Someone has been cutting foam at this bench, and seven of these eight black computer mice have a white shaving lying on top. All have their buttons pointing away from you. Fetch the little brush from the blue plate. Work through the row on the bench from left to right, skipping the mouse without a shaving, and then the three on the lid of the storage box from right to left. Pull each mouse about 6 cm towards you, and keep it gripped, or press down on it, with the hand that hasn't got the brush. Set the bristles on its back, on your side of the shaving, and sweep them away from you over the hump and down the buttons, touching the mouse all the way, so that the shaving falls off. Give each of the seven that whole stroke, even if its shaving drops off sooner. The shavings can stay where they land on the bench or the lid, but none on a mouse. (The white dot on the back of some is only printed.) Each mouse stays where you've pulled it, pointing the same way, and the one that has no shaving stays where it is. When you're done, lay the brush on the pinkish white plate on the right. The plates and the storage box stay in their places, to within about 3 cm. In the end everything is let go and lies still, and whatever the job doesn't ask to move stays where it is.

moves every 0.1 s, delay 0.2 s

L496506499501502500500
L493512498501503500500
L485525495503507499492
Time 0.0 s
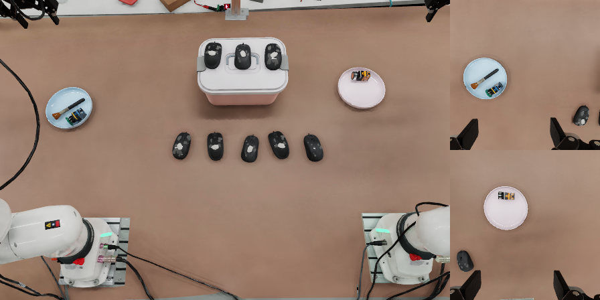C571 R645666397505599486600495498089e640600288 L367667401505599491600496507089e374602289

L479534492504511499492
L480529490504510499493
L479530485504511498493
L480529484505512498493
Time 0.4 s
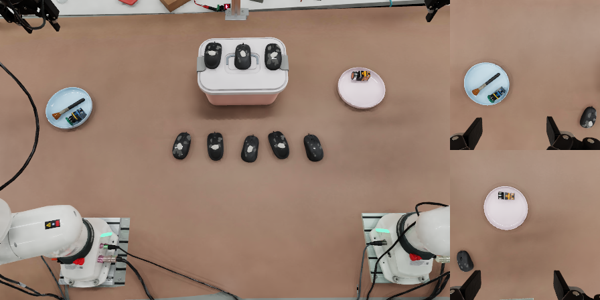C571 R645666397505599486600495498089e640600288 L363676401505600492600495500081e374601288

L480530483506513498493
L480534483507515497493
L480536482507516496494
L482533483507515496494
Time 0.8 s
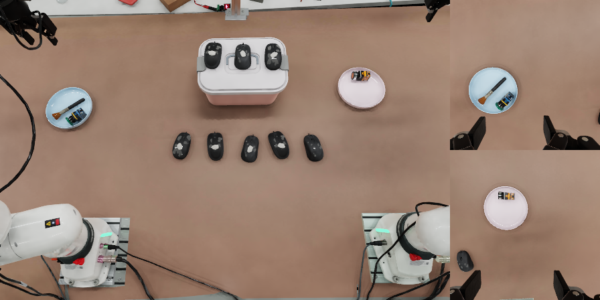C571 R645666397505599486600495498089e640600288 L356687399504600496599495487074e373601285

L482533483507515496494
L482534484507516496494
L485529486507515497494
L485531487507515497493
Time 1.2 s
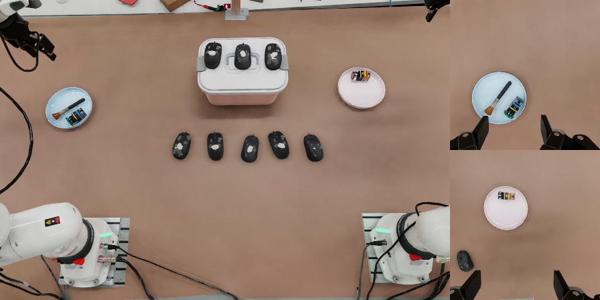C571 R645666397505599486600495498089e640600288 L349699396507600500596494471063e372600283

L485533487508516497494
L487529489507515497494
L486533489507515497494
L485535490507516496494
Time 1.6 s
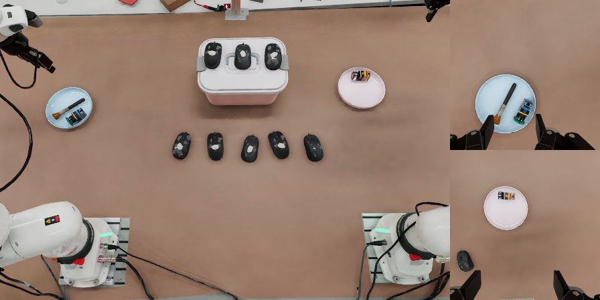C571 R645666397505599486600495498089e640600288 L344710393509599505590494456056e371600283

L486534493507515496494
L485538494506515497500
L485541495506515497500
L486540496506514497500
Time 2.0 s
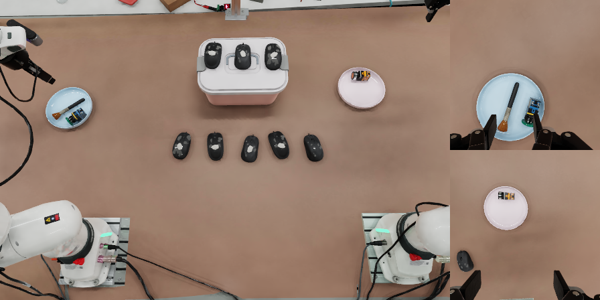C571 R645666397505599486600495498089e640600288 L339720390513599509581495442050e369601285

L486542496506514497500
L486539496506513498500
L488535497505511498500
L492524498504508498500
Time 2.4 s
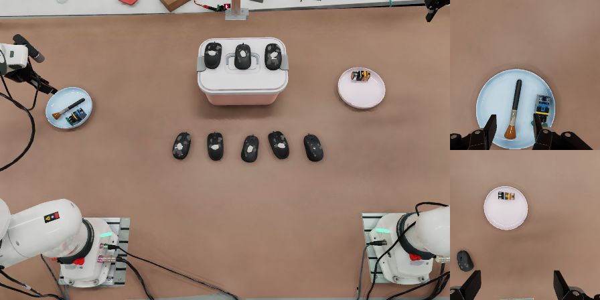C571 R645666397505599486600495498089e640600288 L335733389516598512572497431050e365603289

L495519499504506498500
L496515501504506498500
L497513501504505499500
L498513500503504499500
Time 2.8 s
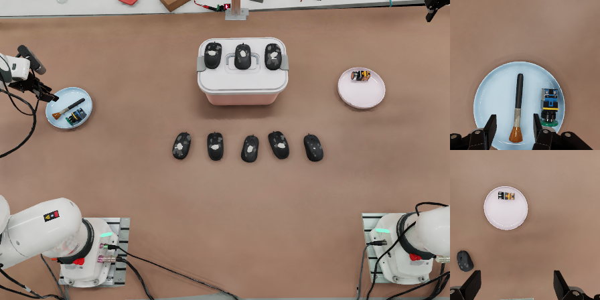C571 R645666397505599486600495498089e640600288 L332741388518597513567498425050e362605293

L499511500503504499500
L500508501503503498500
L500507501503502498500
L499507501503502498500
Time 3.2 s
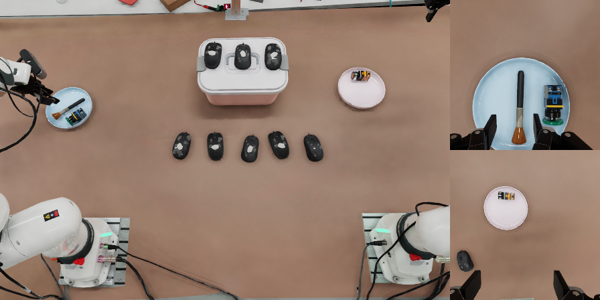C571 R645666397505599486600495498089e640600288 L331744387519597514564499423050e361607295

L499508501502503499500
L500507501502502499500
L501505502
L501502502
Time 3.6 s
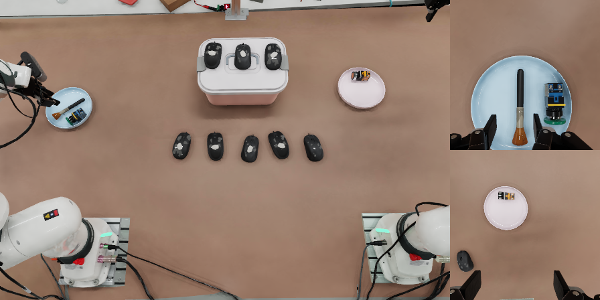C571 R645666397505599486600495498089e640600288 L330746387519597514562499422050e360607296

L501500503
L501499503
hold
hold
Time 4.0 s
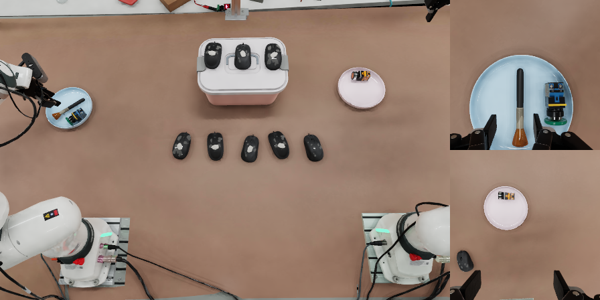C571 R645666397505599486600495498089e640600288 L330747387520597515562499422050e360608297

hold
hold
hold
hold
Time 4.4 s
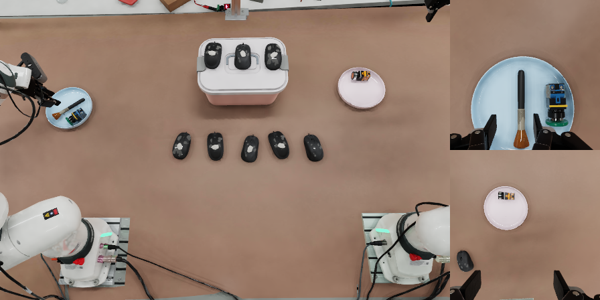C571 R645666397505599486600495498089e640600288 L330747388520597516562500421050e359608297

L500508498500501500492
L500515496500501500492
L500528494500501500492
L500537493
L500540494
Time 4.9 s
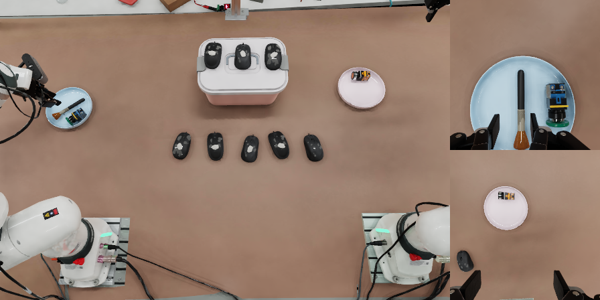C571 R645666397505599486600495498089e640600288 L330750387521597516561500421042e358609298

L500539496
L500529498
L500520500
L500511502
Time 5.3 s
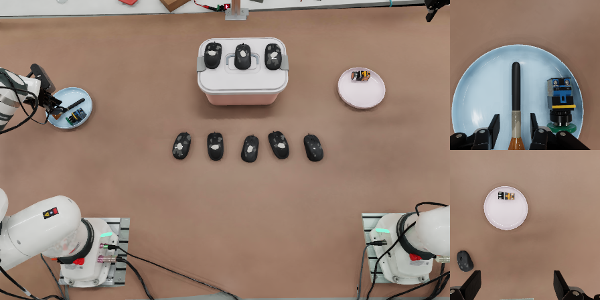C571 R645666397505599486600495498089e640600288 L331762385520597515561500421042e355613303

L499504504
L499501505
L499499505
L499499505
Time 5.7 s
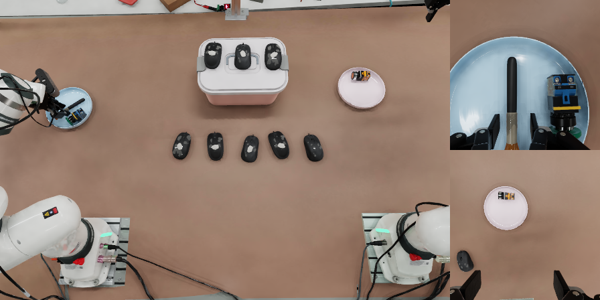C571 R645666397505599486600495498089e640600288 L331765384520597515561499421042e354615305

L498499504
L498499504
L499499504
L499500503500500500460
L500502502500500499460
L501502501500500499460
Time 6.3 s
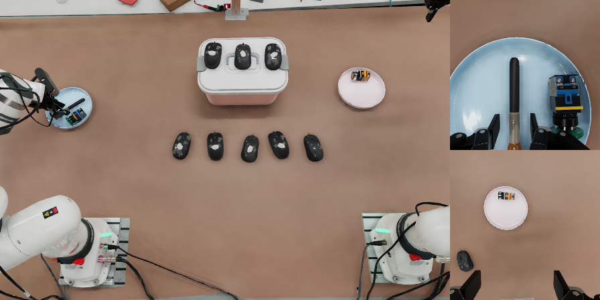C571 R645666397505599486600495498089e640600288 L330764385520597516561500421041e354615305

L501501500500500499474
R494502498501499501500 L501500499500500500487
R489504496502498502500 L501500499499500500487
R478508491505495505495 L501494499499500500487
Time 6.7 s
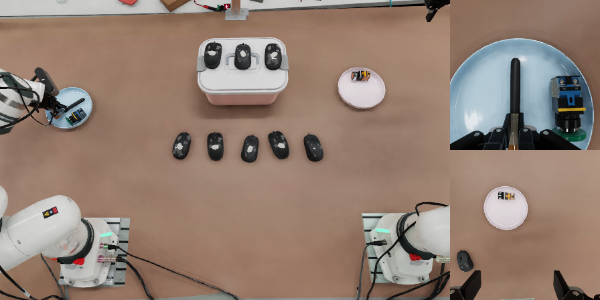C571 R645666397505599486600495498089e640600288 L330765386521597516561500421013e354615305

R467511487508493508495 L501487499
R459512480511490510490 L501475499
R455511474512489511495 L502463498
R464507474510491510495 L501463496
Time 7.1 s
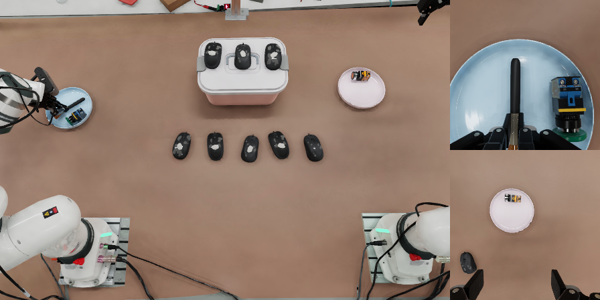C571 R638670397501600491600500503084e640599284 L331764386521596516561500421013e354614304

R466507473511491510500 L505456493
R466508475511490511500 L508452489
R470507479510491509500 L509458487497499502490
R467508479511491510492 L516458483497500503490
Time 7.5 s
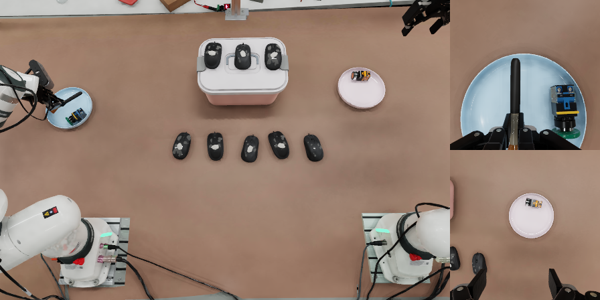C571 R628673392492600500599508512079e641597274 L332754389523596518560500420013e357611300

R464508479512490511492 L523459480497502503490
R470506482510491509492 L522467479497501503490
R470506480511491509495 L528469479497502503490
R468506481511490510500 L534472478496502504490
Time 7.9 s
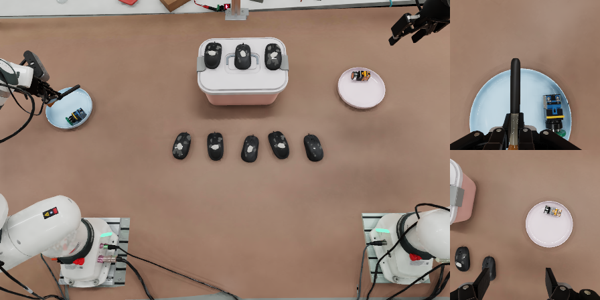C571 R618677389483598507596515522071e643597265 L337743389524595518559500419013e361606294

R472504483510492510500 L531478479496502504490
R473504483510492509500 L536481479497502504490
R473504484511492510500 L539484478497503503490
R473503484511491510500 L541486477497503503490
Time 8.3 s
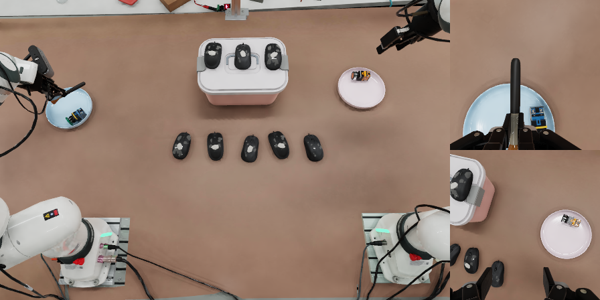C571 R610680385474596513593521532067e644597259 L346737388524596517556500417013e366603289

R473504484511491510493 L544486478497503503490
R473503484510491510493 L545486478498504504490
R473502485511492510493 L546486478498504504490
R481499487508494508500 L532489480498502504490
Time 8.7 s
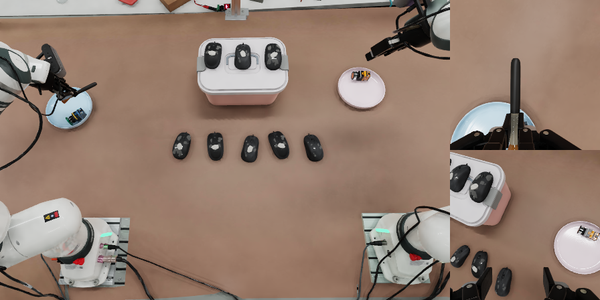C571 R602684383464592519587525542060e646597255 L360734386525596515551500414013e370601285

R481499487508494508500 L531489480498502504490
R480499487509493508500 L532489481498502503490
R476500488510492510500 L538489480499503503490
R482499489508494508500 L529490482499502503490
